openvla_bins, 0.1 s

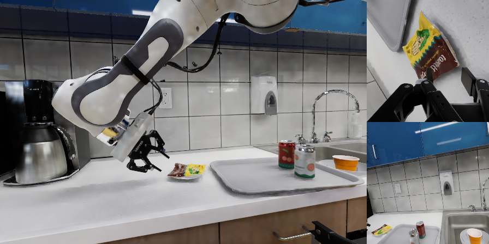R -70 133 583, 65 60 47, -51 80 -32, 45. Camera 234, -3 -100 -6

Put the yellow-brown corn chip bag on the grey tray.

129 135 130 128 128 128 131
